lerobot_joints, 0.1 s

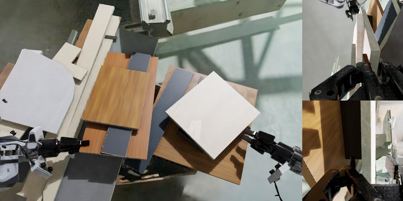R joints -56 24 0 -147 75 102 -80, 368 -428 38, 67 71 -23, 20 13 97, 52. L joints 17 35 8 -131 -67 82 68, 400 223 61, 0 -100 -3, -15 3 -99, 14. Camera 194 -11 913, 39 -5 -92, -12 -99 0
{"right_j1.pos": -55.8, "right_j2.pos": 23.6, "right_j3.pos": -0.1, "right_j4.pos": -146.9, "right_j5.pos": 75.3, "right_j6.pos": 101.7, "right_j7.pos": -79.8, "right_grip.pos": 60, "left_j1.pos": 17.5, "left_j2.pos": 35.2, "left_j3.pos": 8.0, "left_j4.pos": -130.7, "left_j5.pos": -67.3, "left_j6.pos": 81.6, "left_j7.pos": 67.8, "left_grip.pos": 16}

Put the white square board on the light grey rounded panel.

{"right_j1.pos": -55.0, "right_j2.pos": 26.3, "right_j3.pos": 2.0, "right_j4.pos": -146.1, "right_j5.pos": 78.5, "right_j6.pos": 101.6, "right_j7.pos": -81.7, "right_grip.pos": 59, "left_j1.pos": 17.5, "left_j2.pos": 35.2, "left_j3.pos": 8.0, "left_j4.pos": -130.7, "left_j5.pos": -67.3, "left_j6.pos": 81.6, "left_j7.pos": 67.8, "left_grip.pos": 0}
